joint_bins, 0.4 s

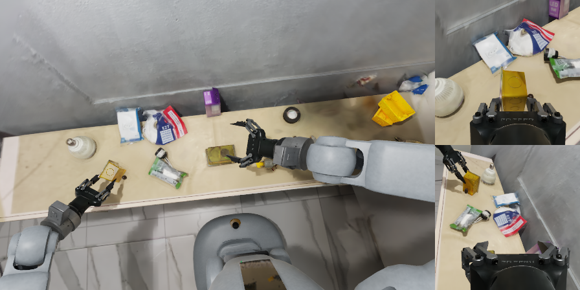R joints -116 -43 75 130 82 -14 3, 418 17 234, 42 67 -61, 90 -25 35, 90. L joints 148 -30 -91 -111 -45 16 33, 380 453 72, 66 -31 -69, -55 -82 -16, 47. Camera 228 54 906, 26 0 -97, -12 -99 -3

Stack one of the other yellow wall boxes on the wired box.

128 128 128 127 128 128 127 229 128 127 124 128 128 130 132 5
